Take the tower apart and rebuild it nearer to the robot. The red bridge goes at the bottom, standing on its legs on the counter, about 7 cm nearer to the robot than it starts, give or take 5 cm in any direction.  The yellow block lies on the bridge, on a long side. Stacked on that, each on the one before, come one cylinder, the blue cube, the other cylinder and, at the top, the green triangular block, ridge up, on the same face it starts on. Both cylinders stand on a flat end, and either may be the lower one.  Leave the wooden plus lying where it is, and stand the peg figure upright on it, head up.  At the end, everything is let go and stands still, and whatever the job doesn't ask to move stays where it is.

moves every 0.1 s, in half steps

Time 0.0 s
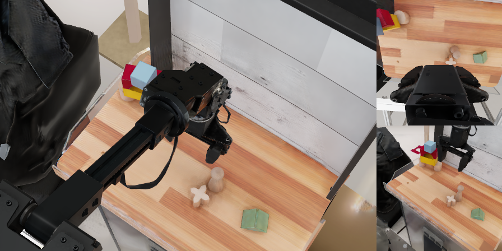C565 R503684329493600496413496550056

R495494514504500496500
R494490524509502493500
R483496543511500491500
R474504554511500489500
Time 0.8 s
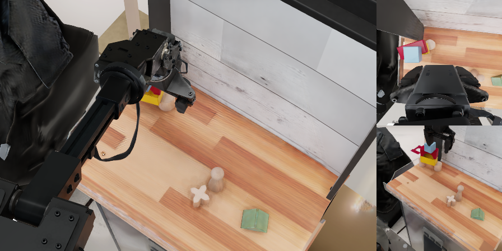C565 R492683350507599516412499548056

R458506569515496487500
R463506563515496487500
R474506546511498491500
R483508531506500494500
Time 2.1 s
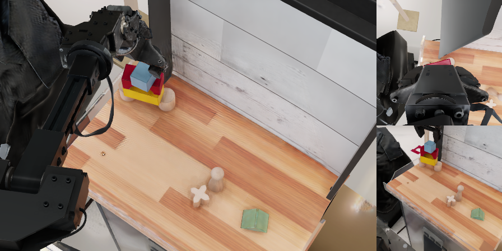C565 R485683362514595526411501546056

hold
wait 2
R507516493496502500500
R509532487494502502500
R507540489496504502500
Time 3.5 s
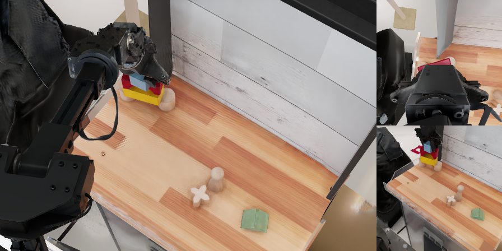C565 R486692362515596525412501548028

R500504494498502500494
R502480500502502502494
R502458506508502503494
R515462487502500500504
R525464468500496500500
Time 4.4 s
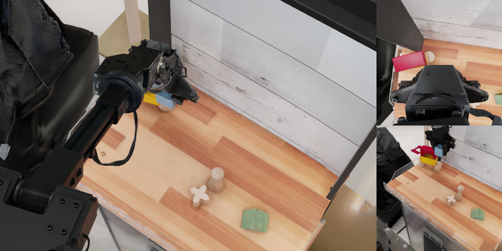C565 R496689353515596526411502545028

R550550452498500502500
R543562459
R526568474498504502500
R510572481496506504500
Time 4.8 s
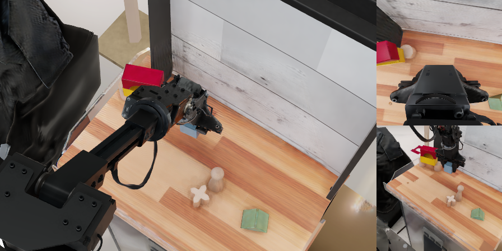C565 R504701345515595526411502545028

R501562490
R498554494496498502500
R500538496
R498530494
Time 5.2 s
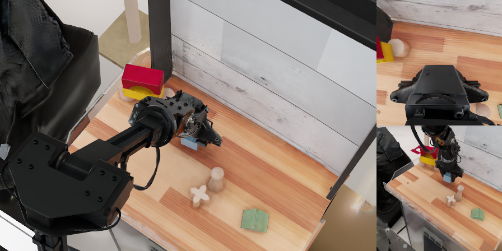C565 R505711345514596525411502545028

R498514498
R498506498
hold
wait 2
R496508502
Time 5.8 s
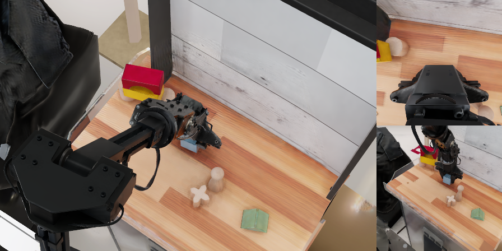C565 R504712345514596524411502545028

R494516506500498500500
R498518502500500500500
R500514498502504502500
R500508496
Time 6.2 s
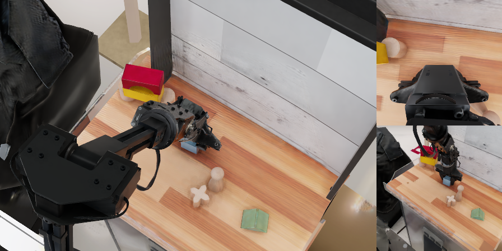C565 R505714345514596526411501546028

R500504498
R500504496498502502528
R500506496498500502528
R502482502500498498518
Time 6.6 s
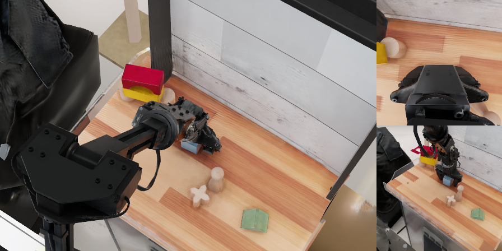C565 R505715345514596526411500546053

R505458508502498496500
R501434510
R495416510504500498500
R479402512504504498500
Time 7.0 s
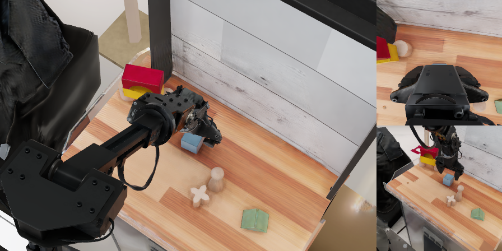C565 R504704344513596524412500547055

R467394511504504496500
R450398522506512496500
R440402527506524496500
R435432537502540496500
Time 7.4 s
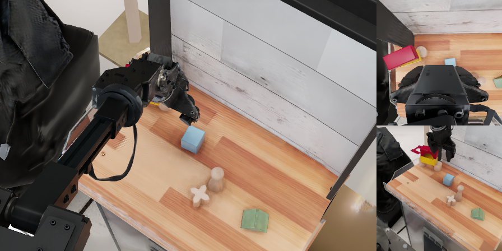C565 R497689346516596523419500559055

R434458543500556496500
R440480549500572496500
R443496556498586496500
R456518553496588496500
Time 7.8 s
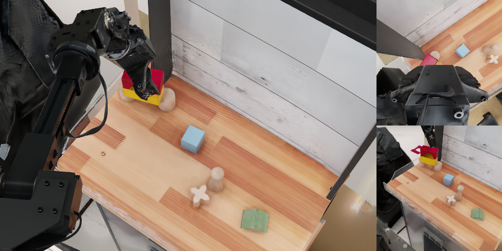C565 R485682356528595509473498596055

R464528553498588496500
R473540540496568498500
R482544529496548500500
R487540511496522500500
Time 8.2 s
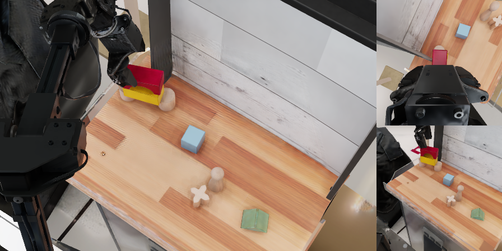C565 R482689363530595496517499599055

R494532502496502500500
R494516498
R496504500
R496500500
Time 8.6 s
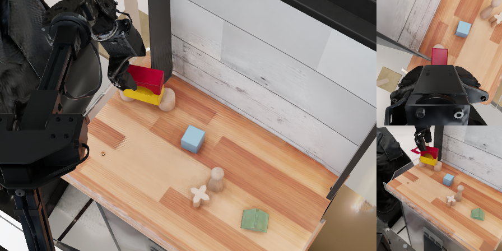C565 R481692363530595493518501598055

R494500502
R496500502
R496500500
R496500500
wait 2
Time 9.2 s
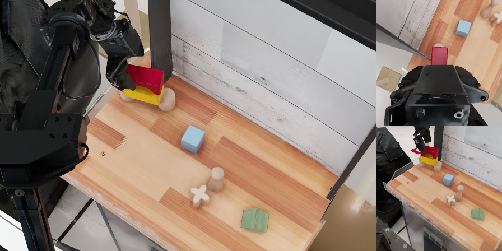C565 R481692363530595494518501598055

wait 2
R500510502500502500500
R500518502
R500528500498504500500
R500530498
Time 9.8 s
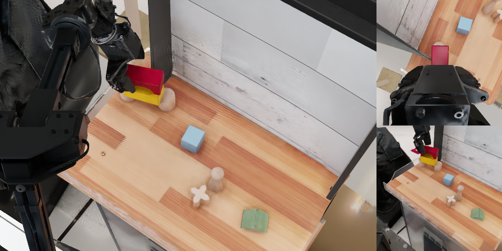C565 R481695364529595493520501598055

R500526500
R502520498
R500512498500500500488
R500506500500500502488
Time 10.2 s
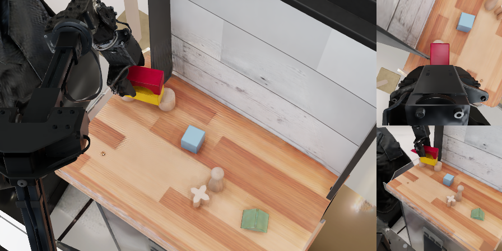C565 R480699364529595493520501598047

R500504500500500500472
R502502500500500500478
R500502500498500500488
R500502500498500500494
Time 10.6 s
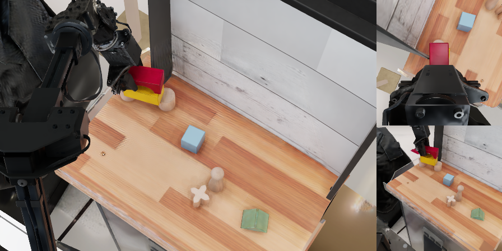C565 R480699364529595493520501598029

R500484494500500500494
R499468488502500498494
R494458477502500500504
R488450469
R487468465504498500500
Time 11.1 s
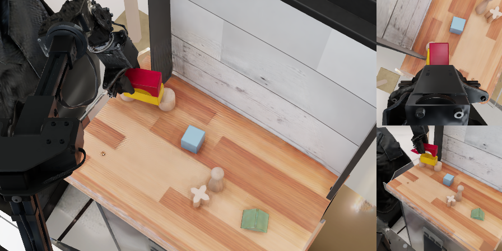C565 R479694359529595493520501598029

R487490461504496498500
R487516457
R485532457
R487544459500496498500
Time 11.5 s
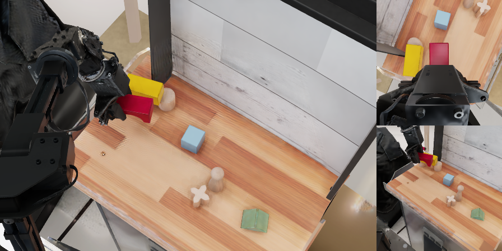C565 R476700350529596493520501598029

R489554461498496500500
R490550469
R494544477
R497534488498496498500
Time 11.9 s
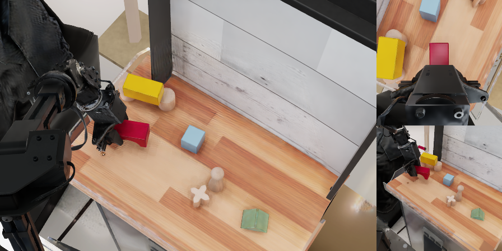C565 R475709344528596494518501598029

R498524496
R500510500
hold
hold
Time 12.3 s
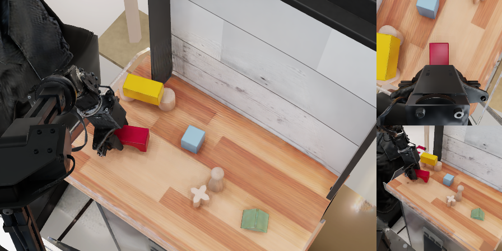C565 R474711344529595493517502598029

hold
hold
hold
R498508502502504500500
R498516504504510500500
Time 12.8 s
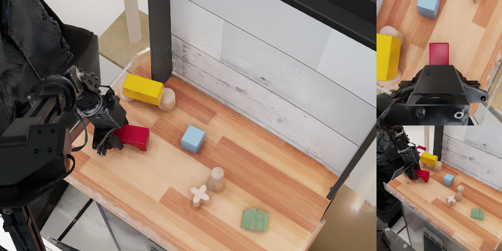C565 R474712344529596494520500598029

R498518500500504498500
R500516496496494498500
R498510496496494498500
R498506496
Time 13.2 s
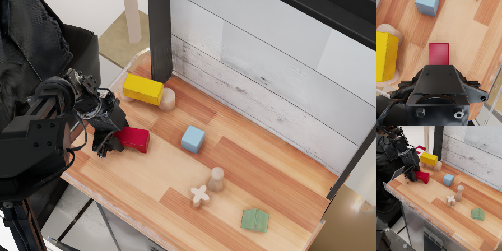C565 R474714344531595494519500598029

R500506496498498500527
R500506498498500502527
R498486502500500502518
R495466508504498502500
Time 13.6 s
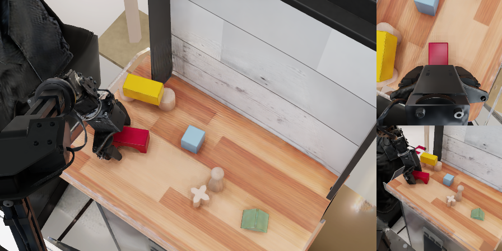C565 R474714344531595494519500598055

R501444508504502500500
R504426504
R507418517504504504500
R508416529506508506500
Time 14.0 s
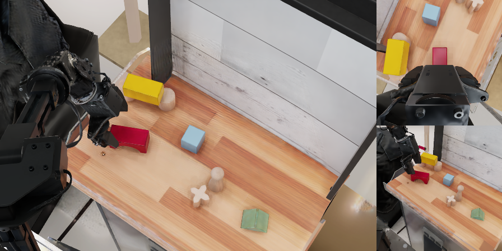C565 R474701346531595494519500598055

R514434547503512508500
R521450560501516508500
R527480566501518508500
R527510562499518510500
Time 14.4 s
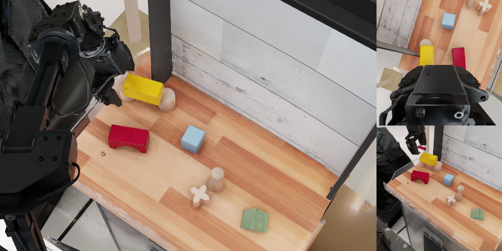C565 R477692356527596495527498596055

R524528550499514508500
R519536540500508506500
R511534517498504506500
R506530498496500504500
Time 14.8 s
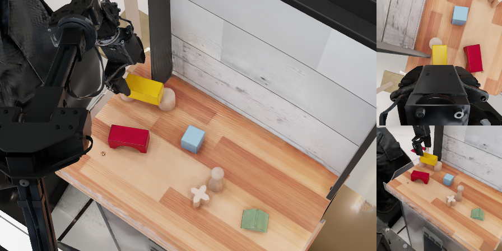C565 R479698364523597492533500594055

R504516496
R502506498
R502504498
R504504496
R502504498
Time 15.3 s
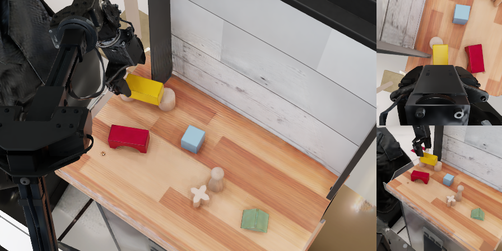C565 R480699364523597492533500594055

R504504498
R504500498
hold
hold
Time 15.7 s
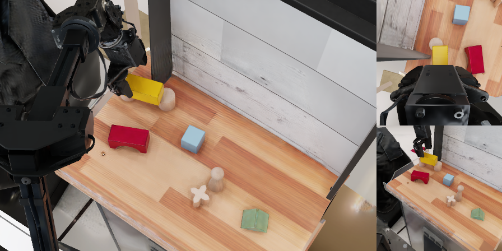C565 R480699364522597492533501594055

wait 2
R498510498
R498518498498498502500
R496526498
R498532498
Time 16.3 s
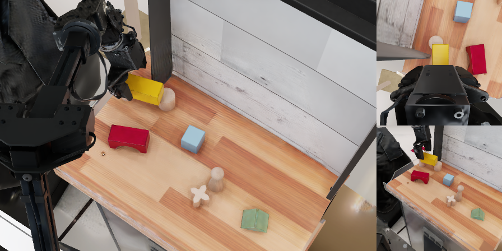C565 R480702364521597492532501595055

R500526498
R500520496
R500512498500504500487
R500508498502508500487
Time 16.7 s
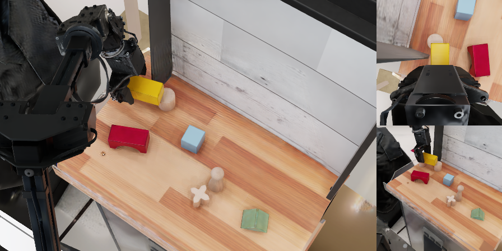C565 R480706364521597491531502595047

R500504500502508500471
R500502500500504500478
R500502500500504500488
R500502500500504500494
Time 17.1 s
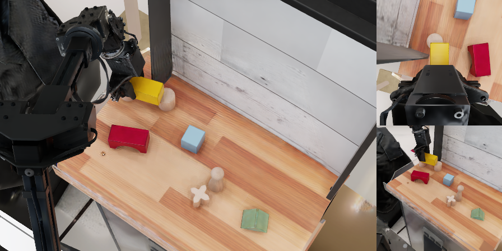C565 R480706364521597491532502595028

R502482502502504498494
R502466506504504498494
R493466489504494500504
R484472473502488500500
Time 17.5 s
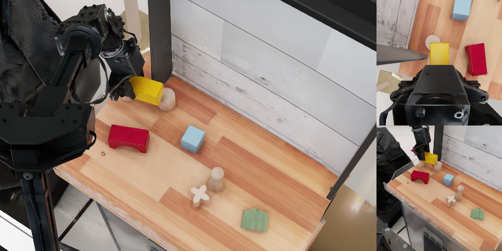C565 R480704362521597491533502594028

R480478454502482498500
R480486444504480498500
R475488440504480498500
R476486444504482498500
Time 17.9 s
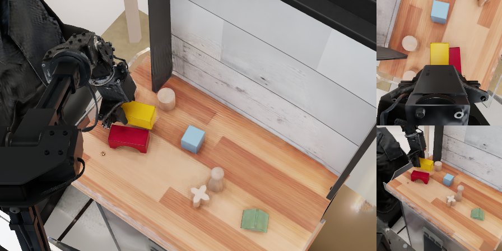C565 R476703350520598493526502597028

R481492456504484498500
R484500469504486498500
R493496487502490496500
R496492500502492498500
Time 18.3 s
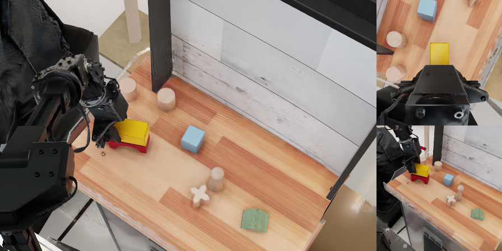C565 R474704344521598494521501598028

R498492504502494498500
R498492504
R498492504
R498492504
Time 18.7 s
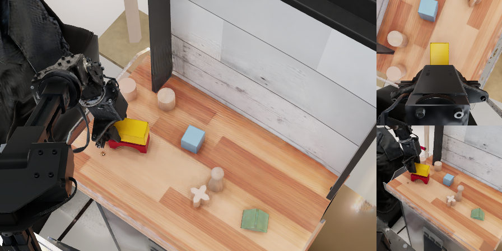C565 R474704344521598495520501598028

R498494502
R498496504
hold
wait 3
R498512498
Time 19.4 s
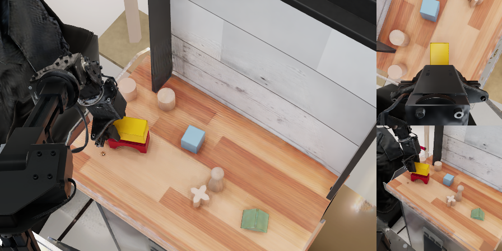C565 R474703344522598496518500598028

R498526494496500502500
R498524494
R498522494
R498516498
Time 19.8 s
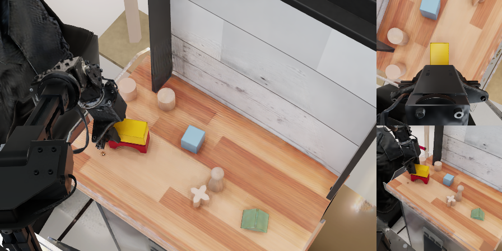C565 R474705344521598496517500598028

R500512498
R500508498498500500528
R500508496498500500528
R498490502502504502519
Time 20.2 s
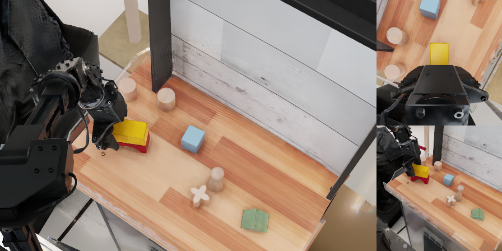C565 R474706344521598496517501598053

R496472506504506502500
R496456506504502502500
R498446504
R500452506504504502500
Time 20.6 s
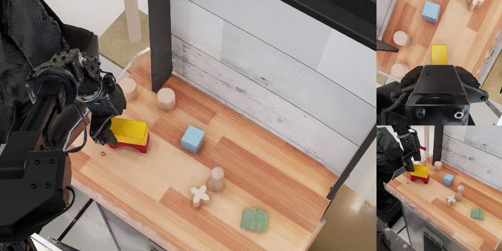C565 R474699344522598496517500598055

R505460508504510504500
R508482527501516510500
R507502543499522516500
R513514557501536518500
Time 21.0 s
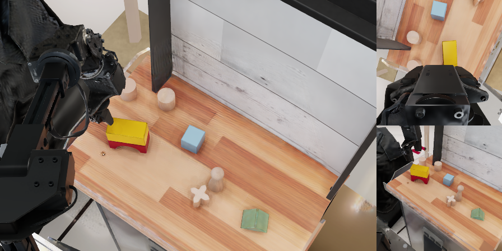C565 R473694352514599498526498596055

R517522564502546520500
R517532566506544521500
R517542562507540519500
R515550543503530512500
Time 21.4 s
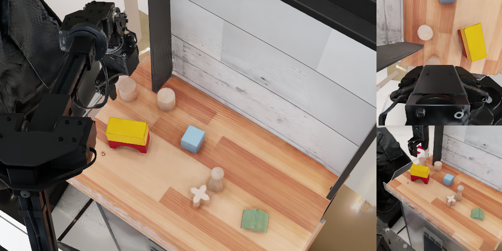C565 R475700364502600499549500587055

R512550529501522508500
R505542508500514506500
R502534496498508504500
R502520494498506504500
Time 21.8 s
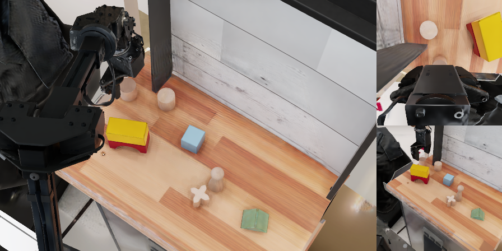C565 R476706367499600501554500584055

R502512496498506504500
R504508496
R504506498
R502508496
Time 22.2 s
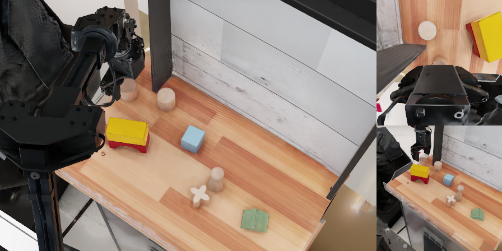C565 R476706366499600500554500584055

R504506498
R502506498
hold
hold
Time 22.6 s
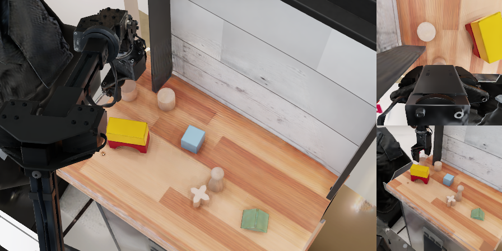C565 R476707366498600500556501583055

hold
R502510498
R502518500
R502526496
R500530498
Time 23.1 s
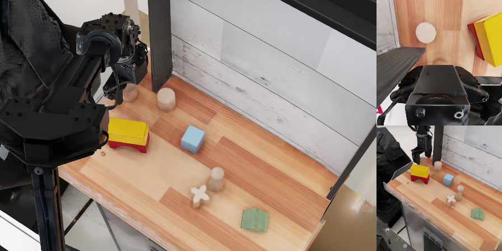C565 R477710366498600500556501583055

R500524498
R500520498
R500510498498500500487
R500506498498500500487
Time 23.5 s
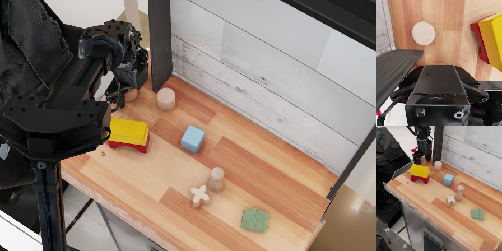C565 R477714366498600500556501583050

R500502498498500500472
R500500500500500500478
R500500500500498500488
R500500500500498500494
